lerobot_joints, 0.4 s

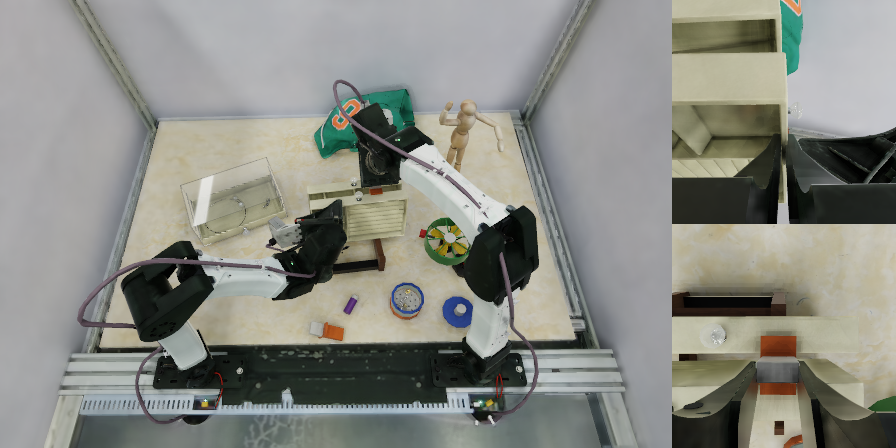R joints 33 106 100 -53 16 22, 392 -93 182, 57 5 -82, 11 -99 1, 28. L joints -58 96 45 29 -58 -110, 336 2 162, 98 2 -21, 21 3 98, 4. Camera -165 -23 952, 50 2 -87, 0 -100 -3
{"right_j1.pos": 33.2, "right_j2.pos": 105.9, "right_j3.pos": 100.4, "right_j4.pos": -52.6, "right_j5.pos": 16.3, "right_j6.pos": 22.0, "right_grip.pos": 33, "left_j1.pos": -58.5, "left_j2.pos": 96.4, "left_j3.pos": 45.3, "left_j4.pos": 29.0, "left_j5.pos": -57.5, "left_j6.pos": -110.2, "left_grip.pos": 4}

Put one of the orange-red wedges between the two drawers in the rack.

{"right_j1.pos": 33.5, "right_j2.pos": 105.6, "right_j3.pos": 98.9, "right_j4.pos": -51.0, "right_j5.pos": 15.8, "right_j6.pos": 22.1, "right_grip.pos": 56, "left_j1.pos": -58.1, "left_j2.pos": 95.5, "left_j3.pos": 45.7, "left_j4.pos": 26.3, "left_j5.pos": -56.4, "left_j6.pos": -111.4, "left_grip.pos": 47}
